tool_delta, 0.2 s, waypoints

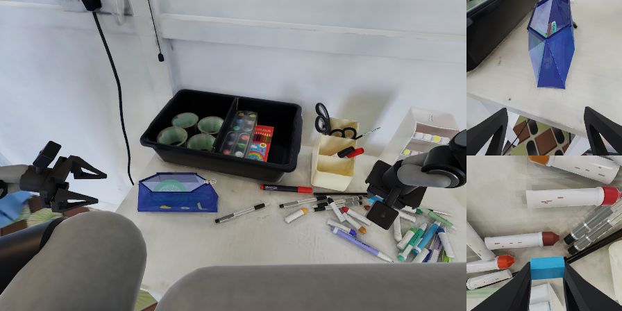R 344 475 313, 5 98 21, -78 -9 62, 27. L -324 441 323, 91 40 10, 10 0 -99, 69. Base. Camera 512, -1 72 69, 100 1 0

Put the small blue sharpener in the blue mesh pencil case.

R523540417500499502473 L500500499498501500501 B500500500
